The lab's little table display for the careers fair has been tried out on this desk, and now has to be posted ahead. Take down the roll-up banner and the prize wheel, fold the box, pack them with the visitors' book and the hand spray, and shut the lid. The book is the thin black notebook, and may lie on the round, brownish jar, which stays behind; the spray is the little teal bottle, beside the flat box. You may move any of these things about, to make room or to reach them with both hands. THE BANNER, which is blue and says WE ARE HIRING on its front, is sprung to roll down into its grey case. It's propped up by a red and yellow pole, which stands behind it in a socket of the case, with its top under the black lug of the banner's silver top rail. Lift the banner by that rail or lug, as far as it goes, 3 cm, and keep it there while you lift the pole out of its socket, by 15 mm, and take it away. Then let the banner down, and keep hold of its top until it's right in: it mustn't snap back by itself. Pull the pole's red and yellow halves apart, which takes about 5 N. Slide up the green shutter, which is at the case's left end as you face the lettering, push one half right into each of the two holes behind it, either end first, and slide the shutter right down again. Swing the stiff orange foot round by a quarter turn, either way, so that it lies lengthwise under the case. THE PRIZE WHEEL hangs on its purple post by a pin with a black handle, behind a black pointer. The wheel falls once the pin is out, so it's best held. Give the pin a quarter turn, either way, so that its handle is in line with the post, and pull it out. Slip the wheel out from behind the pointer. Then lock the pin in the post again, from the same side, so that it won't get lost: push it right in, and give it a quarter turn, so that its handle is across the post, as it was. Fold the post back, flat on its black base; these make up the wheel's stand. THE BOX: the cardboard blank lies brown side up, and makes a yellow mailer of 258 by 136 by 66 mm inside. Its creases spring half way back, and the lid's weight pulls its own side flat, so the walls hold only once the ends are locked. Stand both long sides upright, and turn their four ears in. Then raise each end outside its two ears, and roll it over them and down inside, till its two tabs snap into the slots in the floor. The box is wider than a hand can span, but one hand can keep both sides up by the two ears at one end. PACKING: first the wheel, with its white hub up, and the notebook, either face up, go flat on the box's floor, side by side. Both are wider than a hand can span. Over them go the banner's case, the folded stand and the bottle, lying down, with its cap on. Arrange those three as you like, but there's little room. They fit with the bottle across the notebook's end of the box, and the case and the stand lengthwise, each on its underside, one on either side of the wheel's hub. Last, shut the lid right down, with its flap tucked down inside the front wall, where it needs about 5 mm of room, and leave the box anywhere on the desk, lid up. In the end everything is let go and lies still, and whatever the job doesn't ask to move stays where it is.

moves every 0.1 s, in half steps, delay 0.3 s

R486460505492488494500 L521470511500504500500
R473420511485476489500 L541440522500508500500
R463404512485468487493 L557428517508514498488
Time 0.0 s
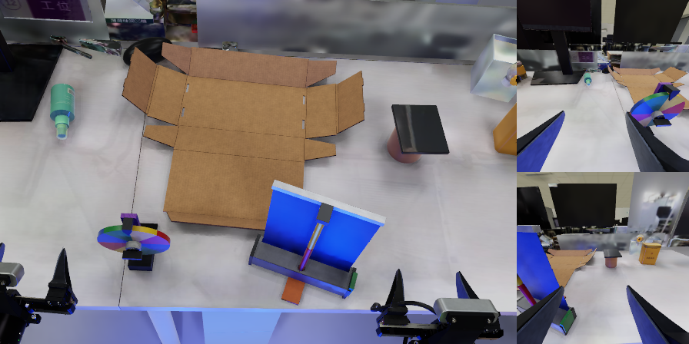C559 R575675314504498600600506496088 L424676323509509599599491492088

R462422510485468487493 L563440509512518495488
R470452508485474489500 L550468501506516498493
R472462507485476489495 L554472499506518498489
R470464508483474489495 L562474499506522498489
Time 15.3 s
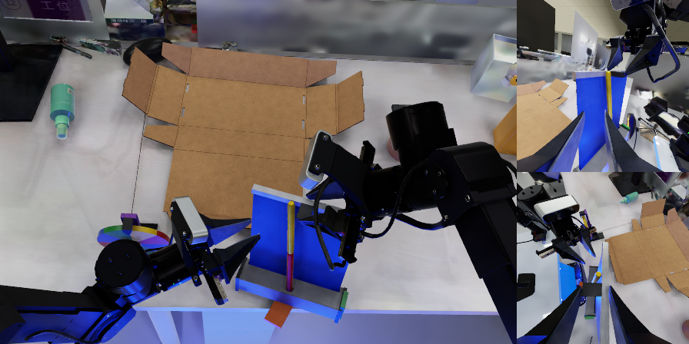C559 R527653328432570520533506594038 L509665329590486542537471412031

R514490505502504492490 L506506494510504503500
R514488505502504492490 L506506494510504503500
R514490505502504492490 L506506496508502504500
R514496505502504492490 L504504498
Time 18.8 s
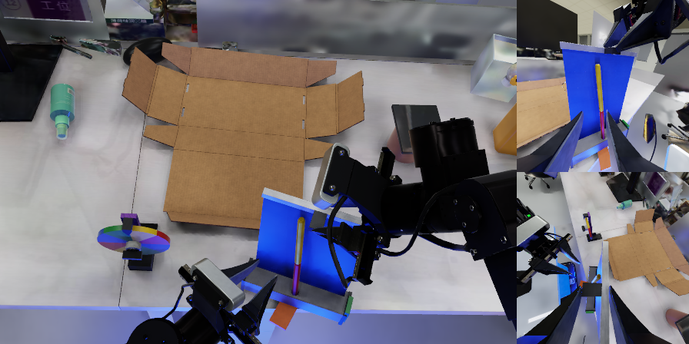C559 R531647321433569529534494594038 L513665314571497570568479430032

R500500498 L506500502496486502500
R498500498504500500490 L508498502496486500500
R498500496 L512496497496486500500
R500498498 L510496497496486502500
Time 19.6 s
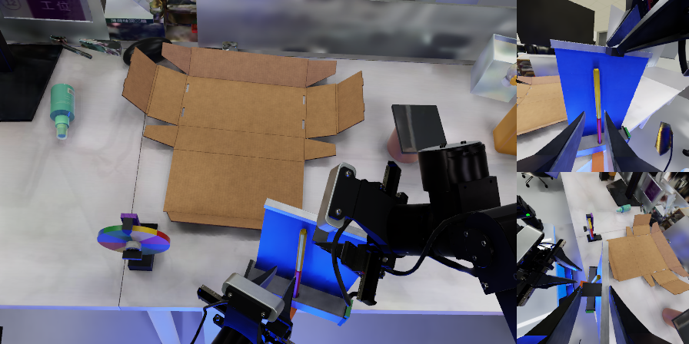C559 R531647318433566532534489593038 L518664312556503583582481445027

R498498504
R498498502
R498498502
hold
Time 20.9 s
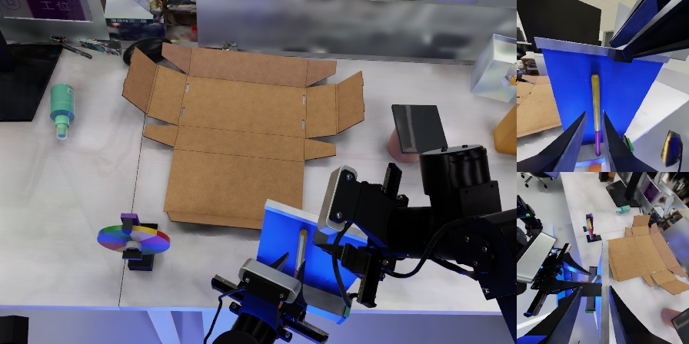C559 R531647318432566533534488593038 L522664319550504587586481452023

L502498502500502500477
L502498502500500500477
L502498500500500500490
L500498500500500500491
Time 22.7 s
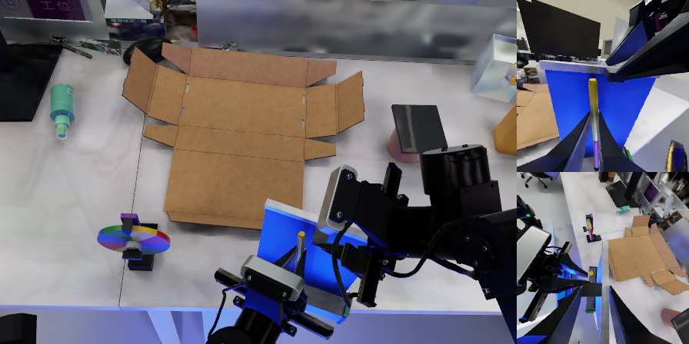C559 R531647318432565533534487593038 L523658319549496587585482451010

L498494500
L498494500
L500496500
hold
hold
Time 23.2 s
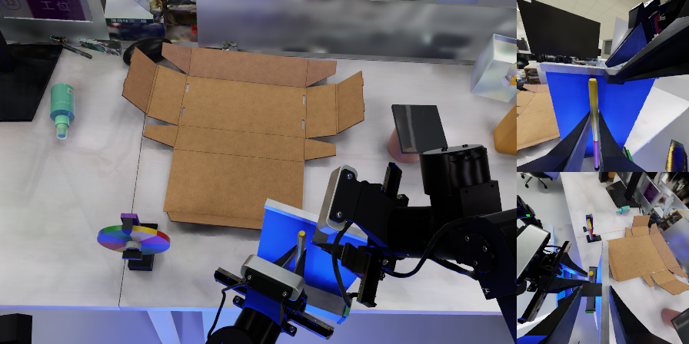C559 R531647318432565533534487593038 L523658319549496587585482451010

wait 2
L473502485498502498491
L448502471498504498491
L459500476
L456502494496510492491
L440508505491518488491
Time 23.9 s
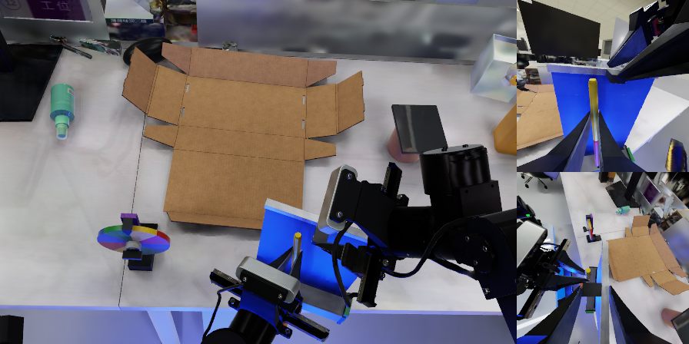C559 R531647318432565533534488593038 L520658317550496586585482450010

L430508508489522487491
L443510521483522479491
L452514535477522473491
R500530500 L466514544474518469491
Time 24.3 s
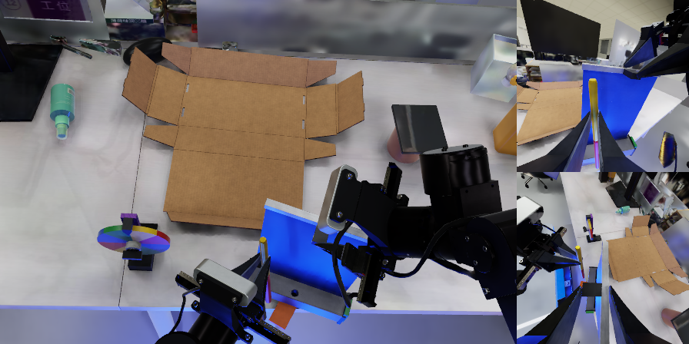C559 R531647318432565533534488593038 L508658316555496584581477446010

R498560500 L478514545474514469491
R498558502 L490510531481512477491
R500558502 L490510533481510477491
R500566502 L486508541479510473491
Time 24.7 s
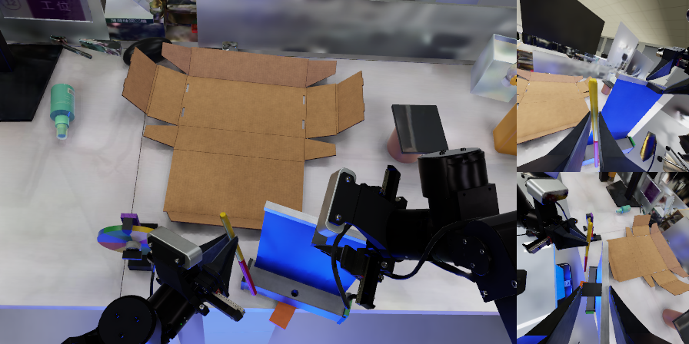C559 R531650318432565533534488593038 L499660325561497579571458443010

R500556502 L490506535481508477491
R500558502 L499498514489506487491
R500566502 L504496502498504492491
R500558504
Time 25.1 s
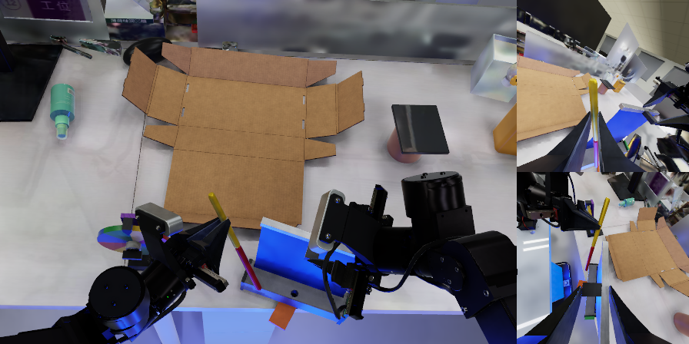C559 R531661318432565533533488593038 L496662331564498576562443446010

R500558504
R500568502
R502558502
R502558504
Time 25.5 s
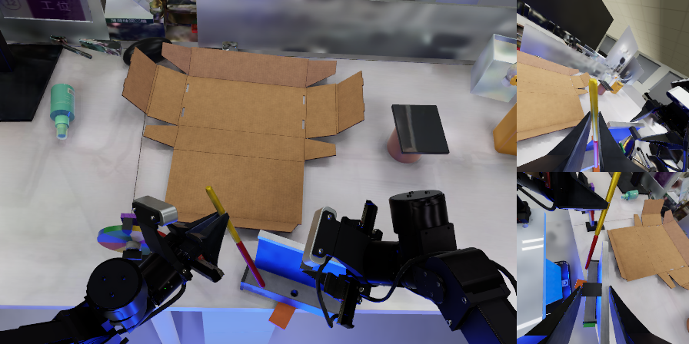C559 R531673318432565533533488593038 L496662334565497576558437448010

R500568504
R500560504
R500556504
R500562504
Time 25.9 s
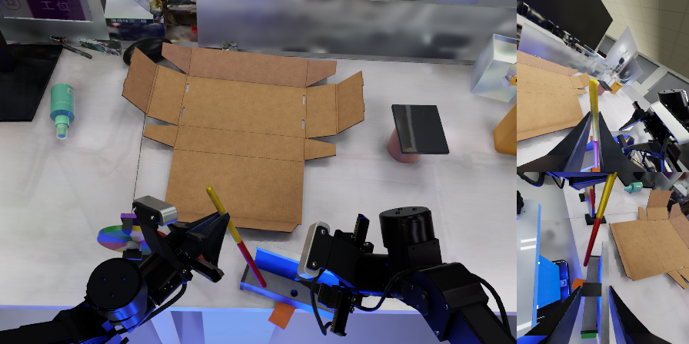C559 R531683317432565533533488593038 L496662333566497575557437448010

R500560502
R502548502
R502542502
R502542502
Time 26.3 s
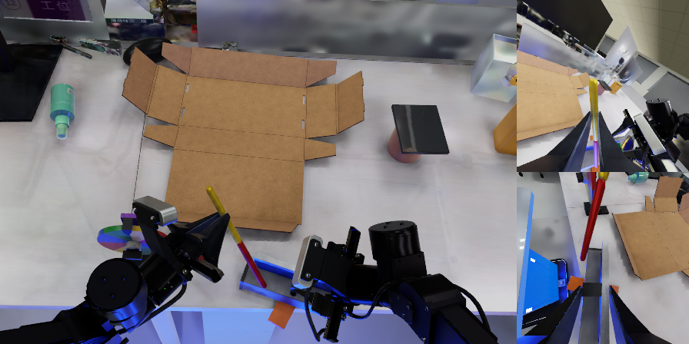C559 R531696318432565533533488594038 L496662333566497575557436448010

R502528502
R502512502
R517506517502500498490
R532504532502496496490
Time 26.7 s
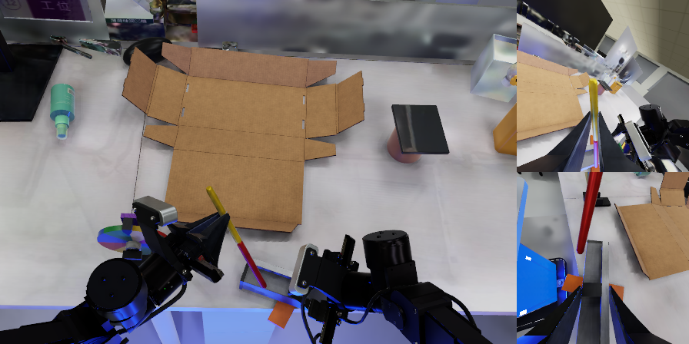C559 R530703318431565533533488594038 L496662333566497575557436448010

R544504540502494496490
R548506534502492494490
R553510519500490494490
R561510515500488494490
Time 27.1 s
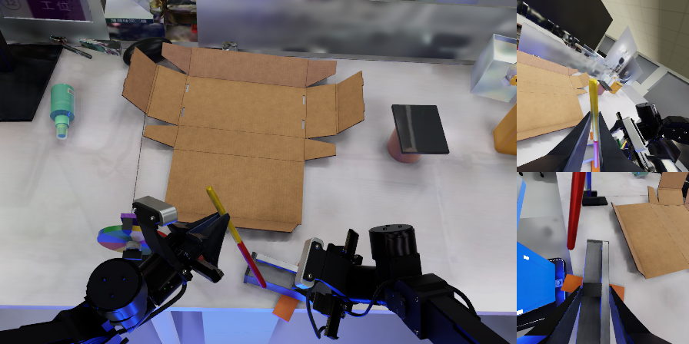C559 R533703322430564532532488594038 L496662333566497575557436448010

R568512506498488492490
R572512498498486492490
R568512490498486494490
R557512487498486494490
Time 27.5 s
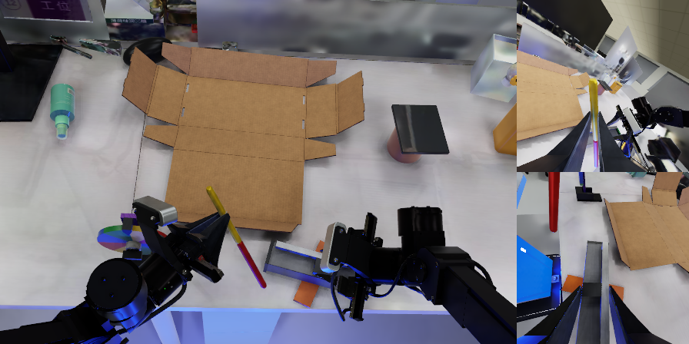C559 R543703328428563529527487595038 L496662333566497575557436448010

R545512486498488494490
R527510487496490494490
R523510487496492496490
R523510487496494496490
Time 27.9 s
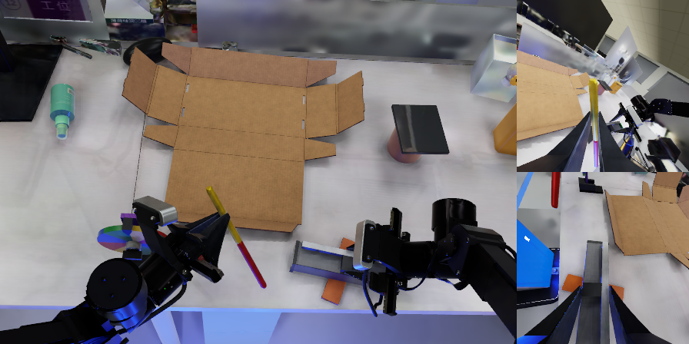C559 R553703329427564525521486597038 L496662333566497575557436448010

R525510487496494496490
R521510487496494494490
R519510487496494494490
R519510487494496496490
